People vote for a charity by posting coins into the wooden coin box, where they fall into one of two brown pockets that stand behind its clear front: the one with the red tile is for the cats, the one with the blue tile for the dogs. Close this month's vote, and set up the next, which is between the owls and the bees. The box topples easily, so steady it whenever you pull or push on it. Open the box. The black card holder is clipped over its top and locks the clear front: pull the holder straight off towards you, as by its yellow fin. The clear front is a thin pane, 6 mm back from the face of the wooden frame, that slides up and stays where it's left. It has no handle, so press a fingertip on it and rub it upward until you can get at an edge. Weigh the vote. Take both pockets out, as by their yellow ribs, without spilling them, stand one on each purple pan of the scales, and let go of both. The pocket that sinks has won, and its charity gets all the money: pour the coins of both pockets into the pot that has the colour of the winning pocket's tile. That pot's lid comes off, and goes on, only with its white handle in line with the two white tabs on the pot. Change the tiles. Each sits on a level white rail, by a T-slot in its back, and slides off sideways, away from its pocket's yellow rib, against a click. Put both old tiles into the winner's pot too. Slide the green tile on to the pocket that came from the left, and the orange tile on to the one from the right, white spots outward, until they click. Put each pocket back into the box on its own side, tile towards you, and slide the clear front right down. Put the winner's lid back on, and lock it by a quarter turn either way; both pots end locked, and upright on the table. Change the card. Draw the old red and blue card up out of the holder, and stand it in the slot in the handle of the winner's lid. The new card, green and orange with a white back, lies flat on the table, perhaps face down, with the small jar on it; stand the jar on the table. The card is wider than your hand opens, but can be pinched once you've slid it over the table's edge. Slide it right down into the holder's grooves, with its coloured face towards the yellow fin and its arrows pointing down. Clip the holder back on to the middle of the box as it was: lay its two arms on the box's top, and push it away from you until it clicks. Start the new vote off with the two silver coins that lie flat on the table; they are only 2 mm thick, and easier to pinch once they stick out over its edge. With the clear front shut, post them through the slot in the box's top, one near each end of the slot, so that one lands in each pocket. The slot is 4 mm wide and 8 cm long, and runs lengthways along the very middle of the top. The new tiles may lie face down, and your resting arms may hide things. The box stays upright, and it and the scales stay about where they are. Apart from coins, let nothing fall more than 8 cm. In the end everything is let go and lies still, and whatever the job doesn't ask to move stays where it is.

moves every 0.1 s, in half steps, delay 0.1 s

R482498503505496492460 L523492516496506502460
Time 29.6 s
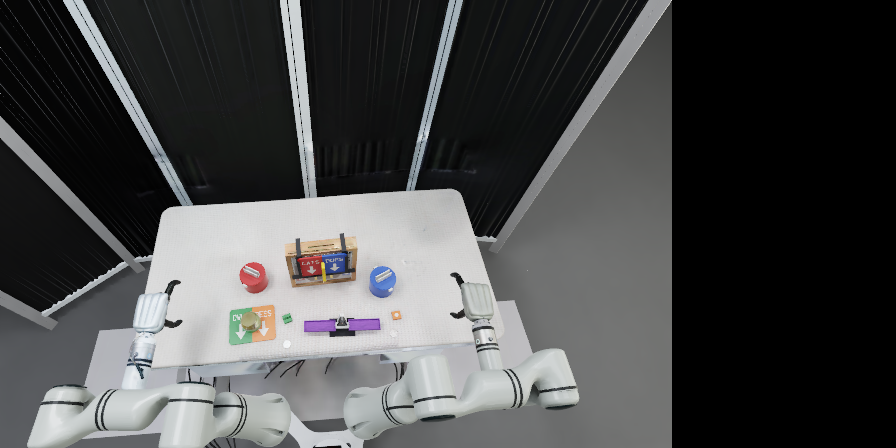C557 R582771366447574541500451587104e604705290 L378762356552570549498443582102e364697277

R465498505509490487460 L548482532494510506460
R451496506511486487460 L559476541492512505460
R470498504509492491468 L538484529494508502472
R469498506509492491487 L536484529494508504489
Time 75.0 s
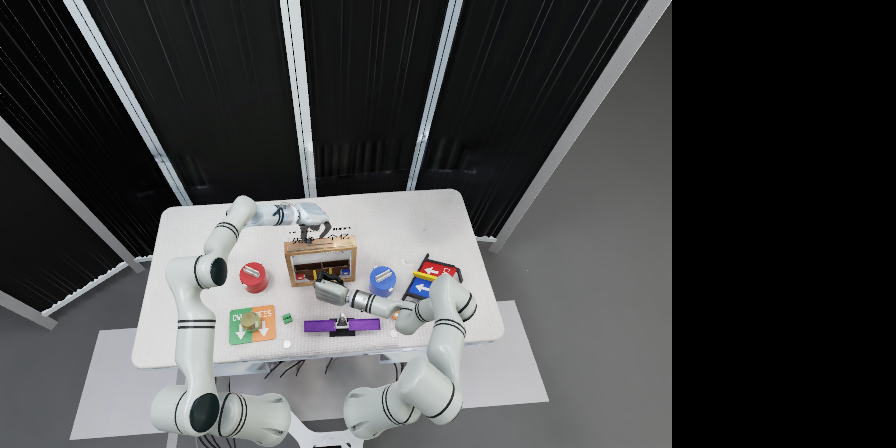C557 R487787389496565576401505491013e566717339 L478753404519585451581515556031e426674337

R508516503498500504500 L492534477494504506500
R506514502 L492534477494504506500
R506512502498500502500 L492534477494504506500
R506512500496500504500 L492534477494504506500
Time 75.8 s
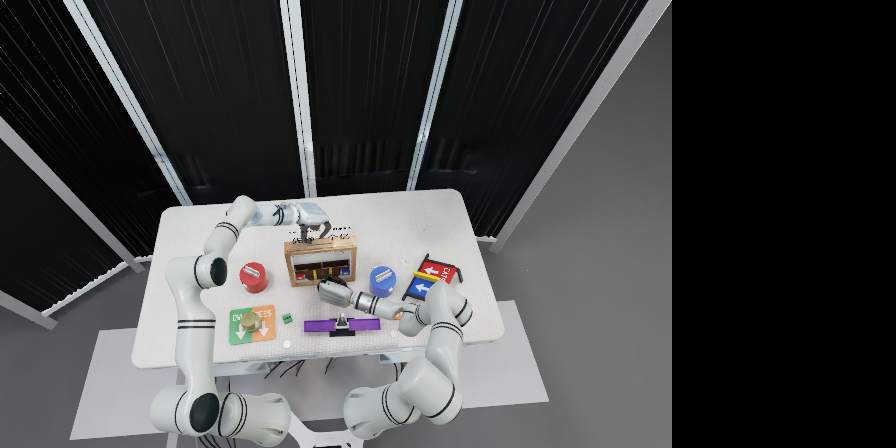C557 R489792389494567574400501491013e565722337 L478753404518585451581515556031e426674337

L492534477494504506500
L492534477494504506500
L492534477494504506500
L492534477494504506500
L492534477494504506500
L492534477492504505500
R501502512 L492534477492504505500
R500504522 L492534477494504506500
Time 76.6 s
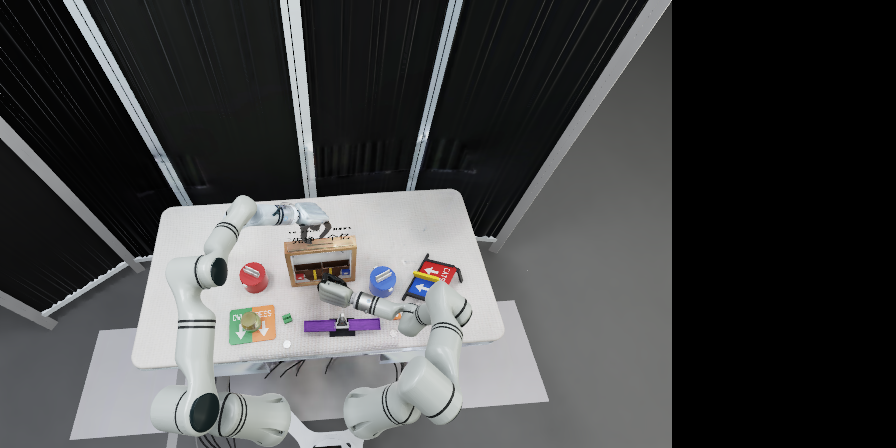C557 R489792390494568573400501491013e565722337 L478753404518585450582515556031e427675337

R498502522 L492534477494502506500
R497502516502500502500 L492534477494502506500
R497502514 L492534477494504506500
R495502512 L492534477494504506500
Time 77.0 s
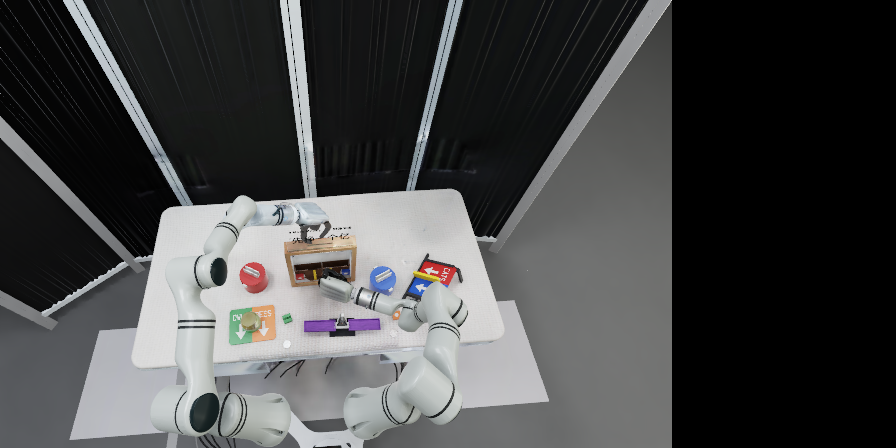C557 R489793394494567574400500492013e563724337 L478753404519585451581515556031e426674337

R497502512 L492534477494504506500
R497500510 L492534477494504506500
R497500508 L492534477494504506500
R498500506 L492534477494504506500
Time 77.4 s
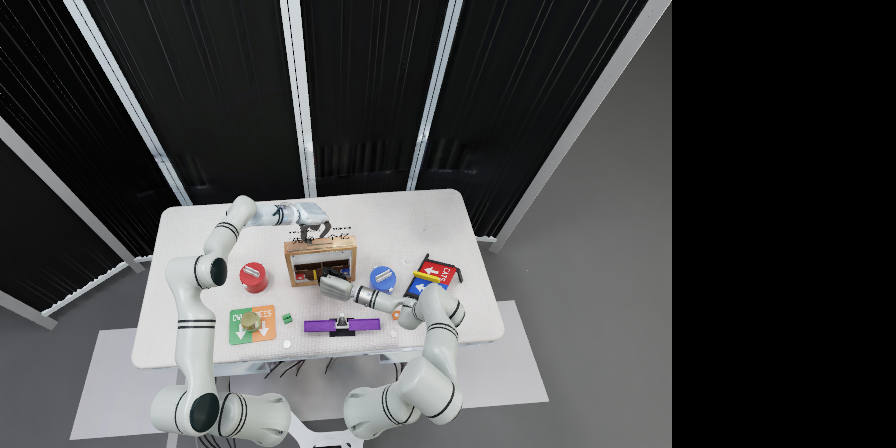C557 R489793395493567574400500491013e561725337 L478753405519585451581515556031e426674337

R499500508500502498485 L492534477494504506500
R501502512500502498485 L492534477494504506500
R501500510 L492534475494504506500
R498498504 L492534475494504506500
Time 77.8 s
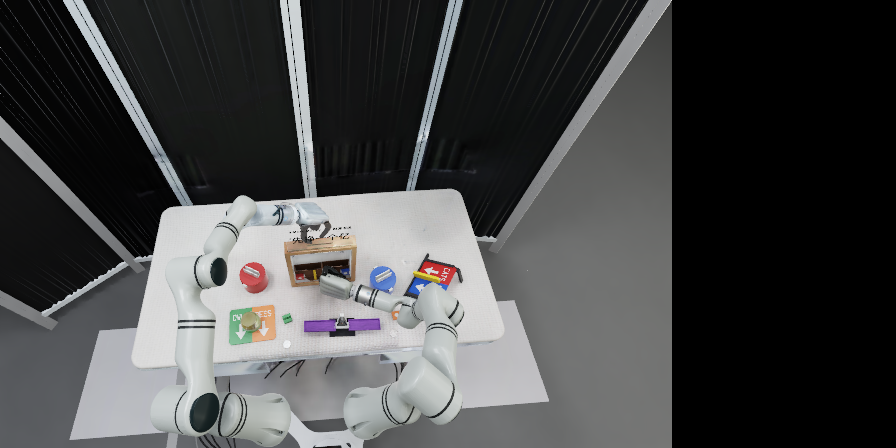C557 R489793396494567574400500491000e561725337 L478753405519585451581515556031e426674337

L492534475492504505500
L492534475492504505500
R500498504 L492534477494504506500
R500498504 L492534477494504506500
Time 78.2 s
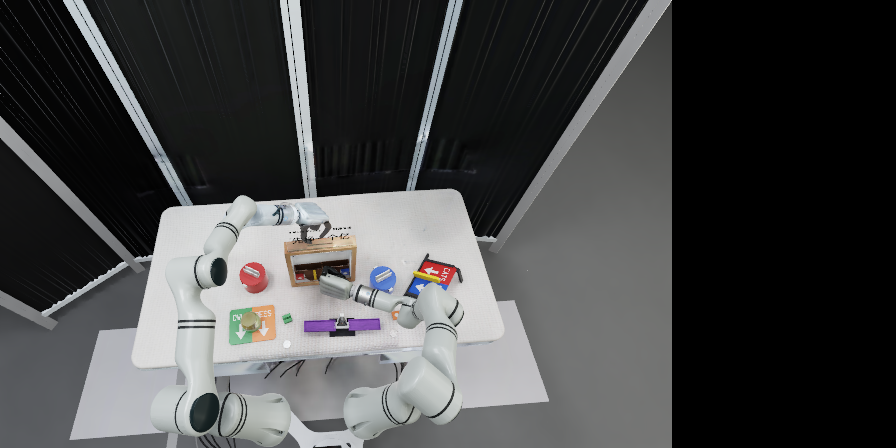C557 R489793396494567574400500491000e561725337 L478753404519585451581515556031e426674337

R500498504 L492534477494504506500
L492534475492504505500
L492534475492504505500
L492534477494504506500
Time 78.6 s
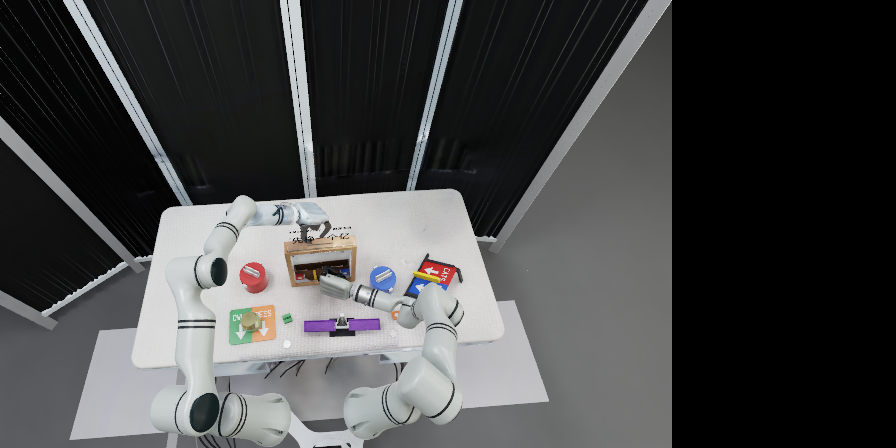C557 R489793396494567574400500491000e561725337 L478753404519585451582515556031e426675337

L492534477494504506500
L492534477494502506500
L492534475494502506500
L492534475494504506500
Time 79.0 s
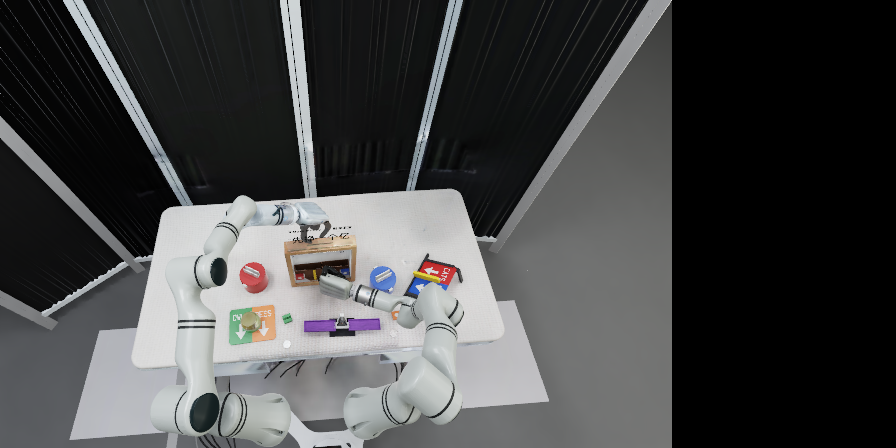C557 R489793396494567574400500491000e561725337 L478753405519585451581514557031e426674337

L492534475492504505500
L492534475491504507500
L492534475493504508500
L492534475494506506500
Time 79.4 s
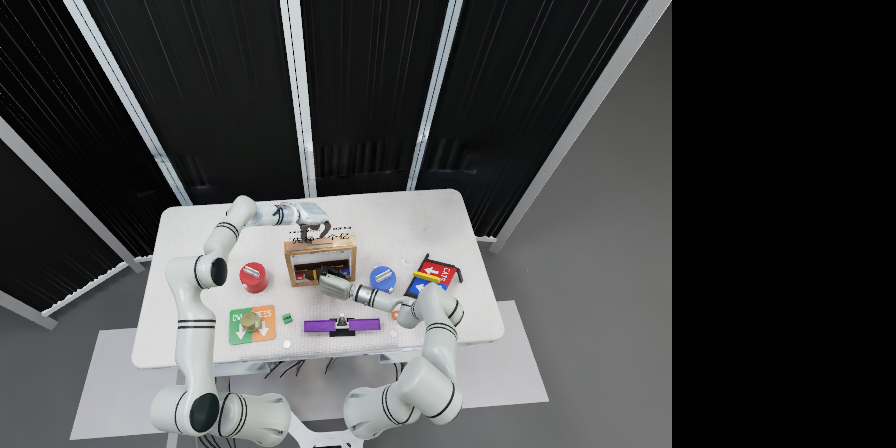C557 R489793396494567574400500491000e561725337 L478753405519585451581515557031e427674337

L492534475494506506500
L492534477494504506500
L492534477494504506500
L492534477494504506500
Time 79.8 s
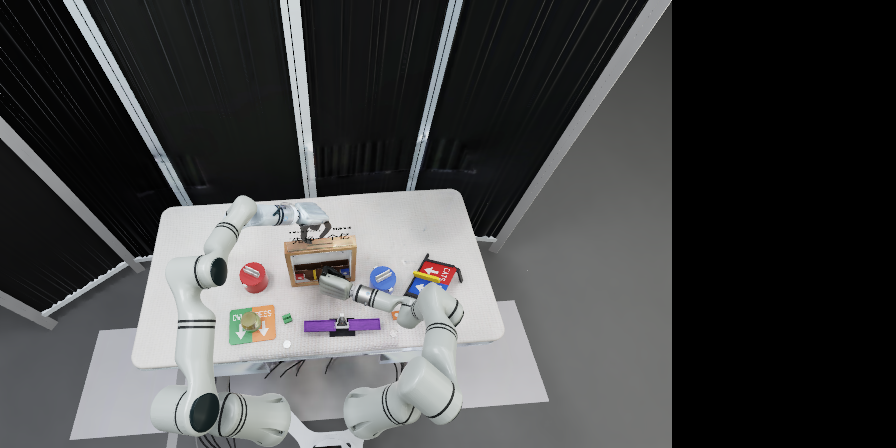C557 R489793396494567574400500491000e561725337 L478753405519585451581515556031e427674337

R502496494 L497518482494504506500
R503494486 L505502486494504506500
R506494472 L505484488496504506500
R509498465 L502464494
R510496453 L490442505504506494489
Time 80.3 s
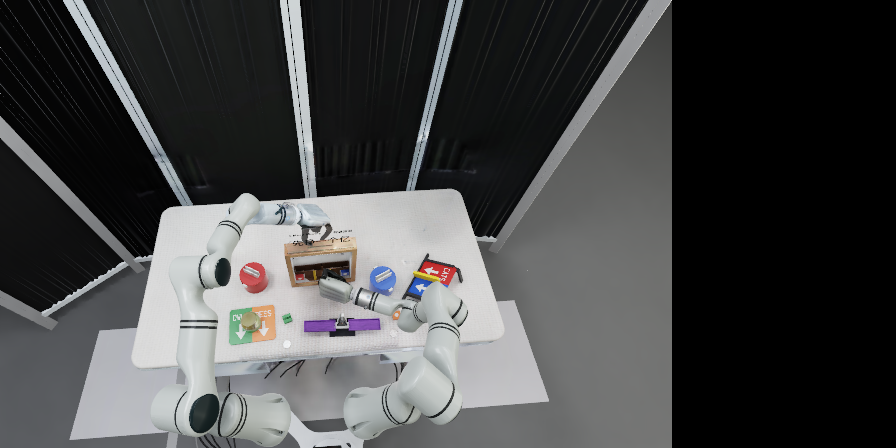C557 R489792391494567574400501491000e564723337 L479750402516584447582519554031e427673336

R513492443 L477434508509510487489
R509494461 L480458504505504490500
R521490464 L472472502507506489500
R532480452500502502500 L460474497511512483500
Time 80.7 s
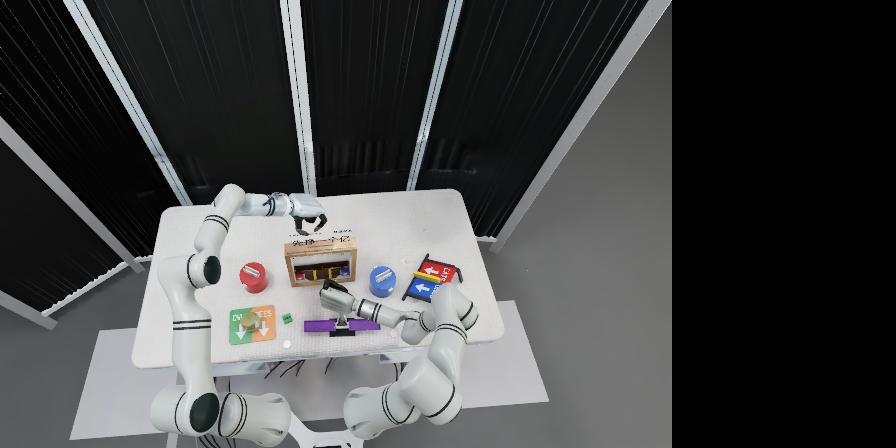C557 R491790382494567574400501492000e570721334 L475741403518586452586510549020e421671335

R536480445 L450474498510508481500
R542476453498504504500 L445488490509508483500
R549472458498504506500 L437500481511508485500
R551468458500504506500 L429508478511508485500
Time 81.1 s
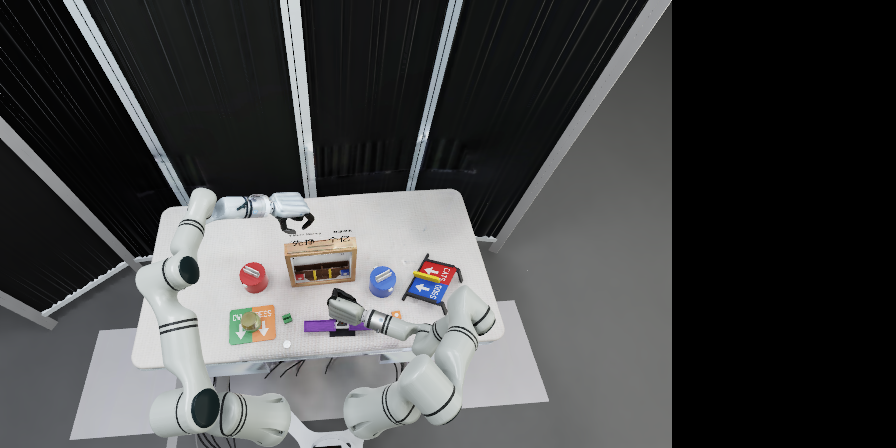C557 R499785372494567574400498493000e579718330 L463738402524588458590496543020e410673333

R548474456500504506500 L432510477513508487500
R544478453500504506500 L434518475513508491500
R542480453500504506500 L436520473511508491500
R526488472 L463512485507504492500
